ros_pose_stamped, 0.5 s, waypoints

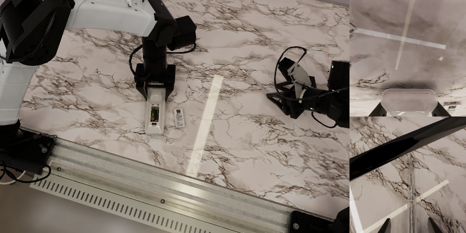R 333 -218 34, 37 67 -64, 87 -49 -1, 43. L 231 95 15, -33 -10 -94, 24 -97 2, 51. Camera -101 -39 701, 39 9 -92, 28 -96 2
right_pose: {position: {x: 0.3331, y: -0.2180, z: 0.0337}, orientation: {x: -0.784, y: -0.455, z: -0.363, w: 0.216}}
right_gripper: {position: 0.0432}
left_pose: {position: {x: 0.2309, y: 0.0946, z: 0.0151}, orientation: {x: 0.977, y: 0.119, z: -0.173, w: 0.030}}
left_gripper: {position: 0.0509}

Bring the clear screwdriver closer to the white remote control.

right_pose: {position: {x: 0.3410, y: -0.2137, z: 0.0132}, orientation: {x: -0.793, y: -0.444, z: -0.360, w: 0.210}}
right_gripper: {position: 0.0436}
left_pose: {position: {x: 0.2268, y: 0.1014, z: 0.0098}, orientation: {x: 0.978, y: 0.110, z: -0.176, w: 0.010}}
left_gripper: {position: 0.0299}
